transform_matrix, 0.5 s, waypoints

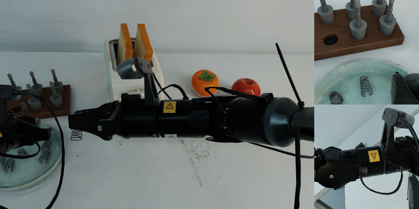R 308 142 206, 13 98 -17, 78 -20 -59, 14. L 394 282 104, 83 -3 -56, -4 -100 -1, 26. Camera 19 29 507, 73 -2 -68, -1 -100 2
right matrix: 0.609 0.783 0.127 0.308 0.056 -0.202 0.978 0.142 0.791 -0.588 -0.167 0.206; gripper: 0.014
left matrix: 0.564 -0.035 0.825 0.394 -0.025 -0.999 -0.026 0.282 0.825 -0.006 -0.565 0.104; gripper: 0.026

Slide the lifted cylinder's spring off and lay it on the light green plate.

right matrix: 0.789 0.598 0.141 0.323 -0.011 -0.216 0.976 0.162 0.614 -0.772 -0.163 0.192; gripper: 0.010
left matrix: 0.573 0.134 0.808 0.445 0.072 -0.991 0.113 0.354 0.816 -0.007 -0.578 0.099; gripper: 0.000
